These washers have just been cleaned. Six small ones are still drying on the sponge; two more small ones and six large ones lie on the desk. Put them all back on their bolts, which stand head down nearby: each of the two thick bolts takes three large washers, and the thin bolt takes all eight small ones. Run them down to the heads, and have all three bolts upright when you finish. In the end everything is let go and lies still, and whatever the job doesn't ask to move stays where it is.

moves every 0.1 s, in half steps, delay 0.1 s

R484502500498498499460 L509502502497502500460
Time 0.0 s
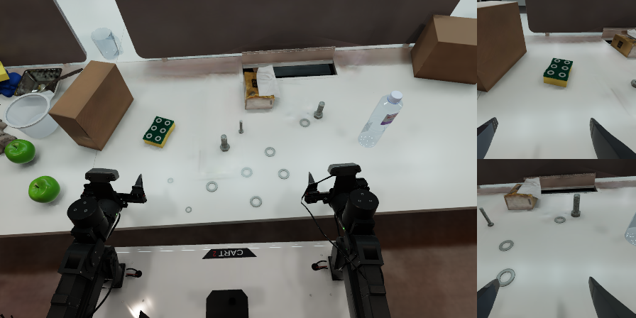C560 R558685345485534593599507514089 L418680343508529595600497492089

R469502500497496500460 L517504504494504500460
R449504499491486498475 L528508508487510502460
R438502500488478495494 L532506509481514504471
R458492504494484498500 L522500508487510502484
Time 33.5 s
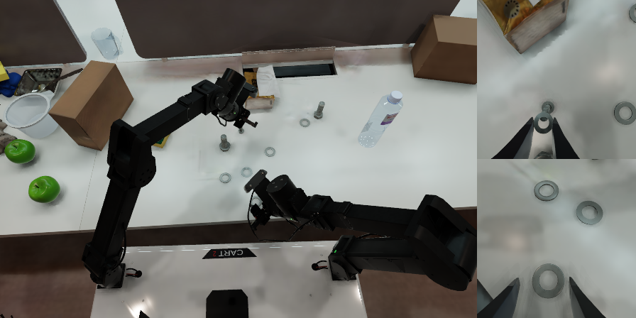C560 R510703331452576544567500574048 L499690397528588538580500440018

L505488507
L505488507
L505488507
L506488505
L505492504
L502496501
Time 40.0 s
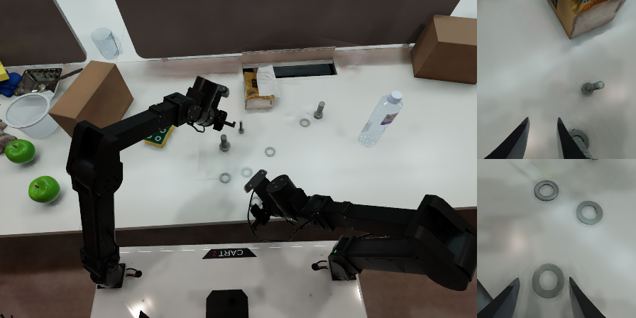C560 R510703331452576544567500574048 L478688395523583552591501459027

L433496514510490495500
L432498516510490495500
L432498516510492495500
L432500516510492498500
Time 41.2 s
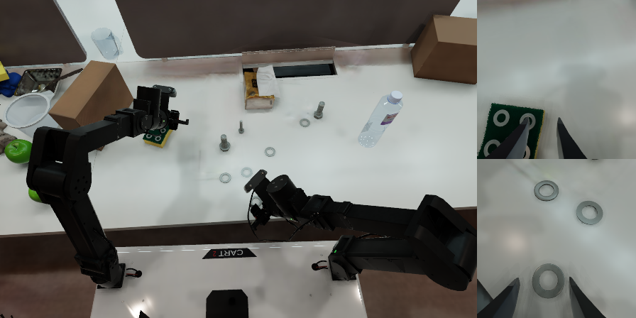C560 R510703331452576544567500574048 L440693402514575564598501479027

L492500504506500500500
L492504504504498498500
L490506502
L489506504504498498500
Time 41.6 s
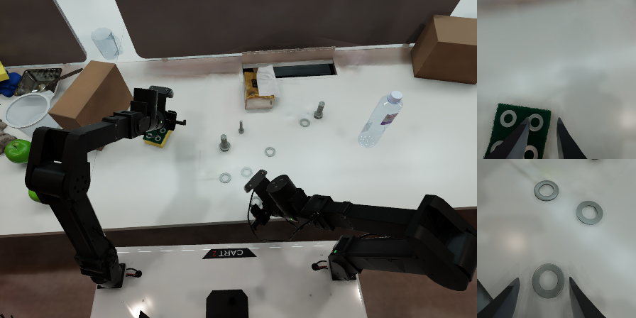C560 R510703331452576544567500574048 L438694402513574566598501480027

L490510502
L492510504504498498500
L495510503
L499504502
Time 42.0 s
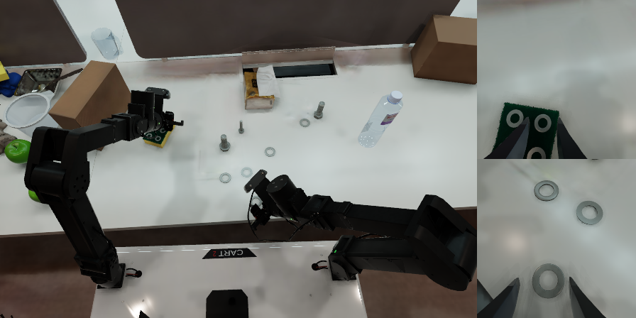C560 R510703331452576544567500574048 L436695403512573567598501481027

hold
hold
hold
L498510499
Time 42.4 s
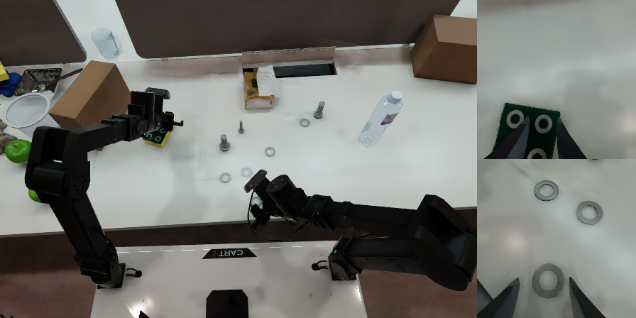C560 R510703331452576544567500574048 L436696403512573567598501482027

L495520496
L497524497
L500522500
L502516501
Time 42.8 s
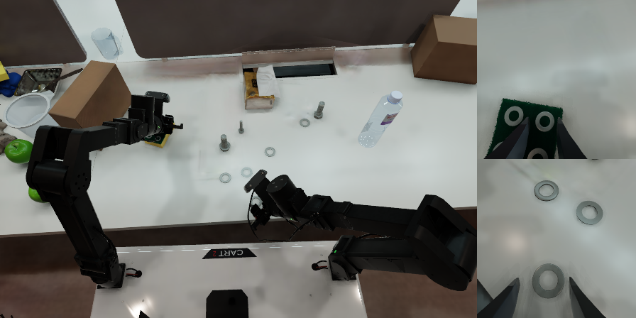C560 R510703331452576544567500574048 L435699402512573567598500482027

L502514501
L500510500
L501508498
L501506498500500500473
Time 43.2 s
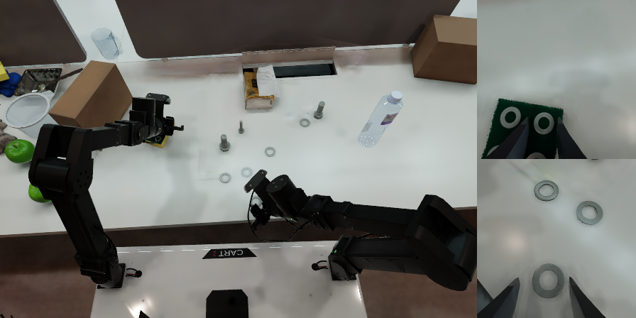C560 R510703331452576544567500574048 L435701402512573568598500482027

L501504498500500500473
L500504497499500502482
L500504497499500502482
L500504497499500502482
L500490500
L500478500
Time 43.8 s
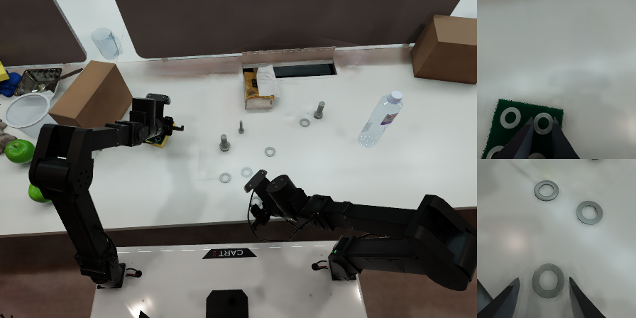C560 R510703331452576544567500574048 L435701402512572568598500482019

L511472499497502500490
L521466500
L547468497497510500490
L564470496493516502490
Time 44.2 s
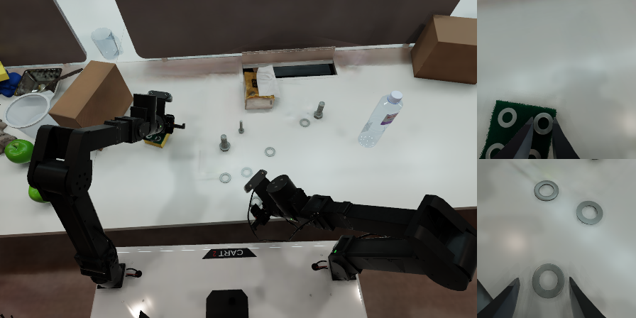C560 R510703331452576544567500574048 L438698402513574566598500480019

L575472495493518502490
L576480491493516502490
L567488491490514502490
L566486493492512504490
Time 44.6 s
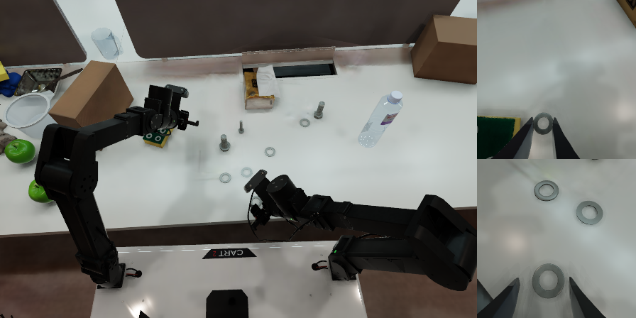C560 R510703331452576544567500574048 L452693401519577561595500469019

L569484493492512504490
L570486491493512502490
L570488491493512502490
L570488491492512504490
